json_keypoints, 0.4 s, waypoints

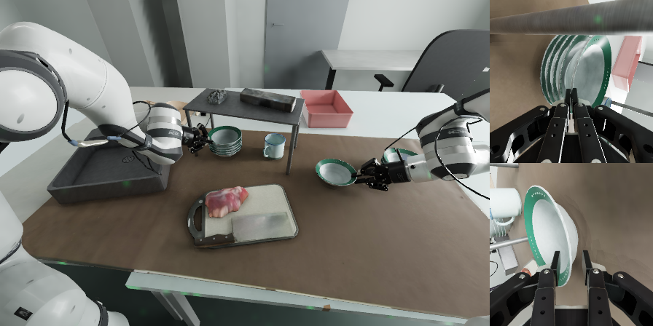R 549 -342 44, 32 73 -60, -24 -55 -80, 30. L 654 256 108, 62 -53 -58, 44 -38 82, 5. Camera -73 3 623, 75 11 -65, 12 -99 -2
{"right": {"points": [511.3, -429.7, 116.2, 555.3, -328.1, 63.6, 543.2, -355.4, 24.1]}, "left": {"points": [579.4, 319.1, 177.8, 659.3, 250.9, 118.4, 648.5, 260.2, 98.3]}}

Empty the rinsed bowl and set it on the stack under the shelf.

{"right": {"points": [512.0, -431.0, 117.1, 556.4, -329.3, 65.0, 544.3, -356.8, 25.0]}, "left": {"points": [584.0, 319.5, 174.1, 663.2, 252.6, 112.9, 654.3, 260.4, 96.2]}}
